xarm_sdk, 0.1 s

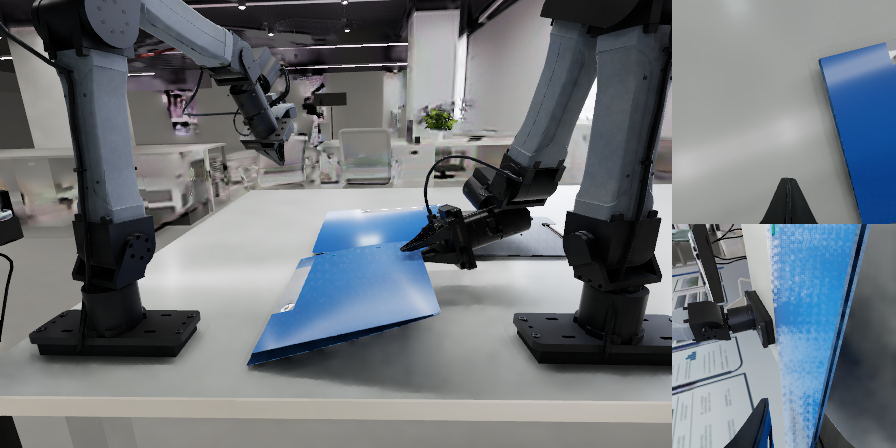R 158 -94 68, -16 94 -29, -7 -30 -95, 18. L 417 168 196, 60 -19 -78, -30 -95 0, 0. Camera -414 -10 284, 96 6 -28, 6 -100 -2
right.set_servo_cartesian([157.7, -94.0, 68.1, -107.0, 6.5, 7.4])
right.set_gripper_position(156)
left.set_servo_cartesian([416.6, 167.6, 196.0, 179.8, -38.7, -17.4])
left.set_gripper_position(0)

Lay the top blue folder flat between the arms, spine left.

right.set_servo_cartesian([147.3, -90.4, 65.6, -114.8, 3.9, 9.4])
right.set_gripper_position(358)
left.set_servo_cartesian([416.6, 167.6, 196.0, 179.9, -38.7, -17.4])
